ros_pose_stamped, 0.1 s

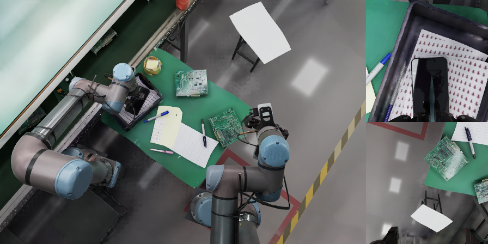R 379 -376 423, 49 -1 -87, 2 100 0, 88. L 390 193 95, 0 0 -100, 16 99 0, 8. Camera 65 -165 1467, 20 7 -98, 34 -94 1
right_pose: {position: {x: 0.3787, y: -0.3762, z: 0.4226}, orientation: {x: 0.010, y: 0.967, z: 0.000, w: 0.255}}
right_gripper: {position: 0.0876}
left_pose: {position: {x: 0.3900, y: 0.1931, z: 0.0946}, orientation: {x: 0.079, y: 0.997, z: -0.001, w: 0.002}}
left_gripper: {position: 0.0076}

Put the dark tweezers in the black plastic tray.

left_pose: {position: {x: 0.3896, y: 0.1939, z: 0.0839}, orientation: {x: 0.078, y: 0.997, z: -0.001, w: 0.001}}
left_gripper: {position: 0.0000}
